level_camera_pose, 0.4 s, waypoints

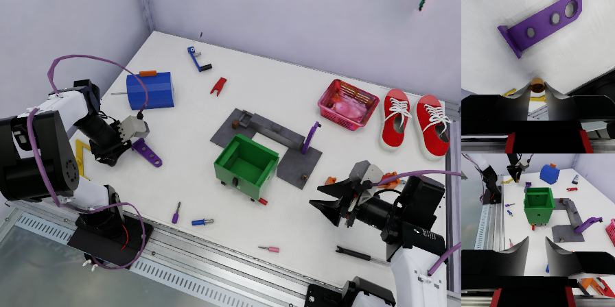R 202 636 287, -81 19 56, 57 -1 82, 38. L -334 765 459, 22 97 8, 39 -2 -92, 30. Camera 800, 1 85 53, 100 -1 0
R551659322419519556557499582038 L417691365522597508539498408030

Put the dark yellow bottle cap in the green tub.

R551659322419519556557499582037 L434676374515599507554498416000
